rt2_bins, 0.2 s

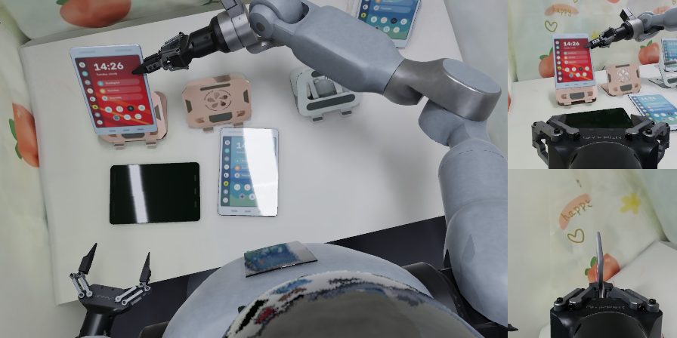R 494 169 181, -6 97 -25, 77 -12 -63, 7. L 164 265 140, 87 -36 -34, -38 -93 0, 102. Camera 99 23 1005, 18 -4 -98, -22 -98 0

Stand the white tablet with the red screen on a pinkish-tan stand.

0 131 126 115 128 128 128 255 128 128 128 128 128 128 0
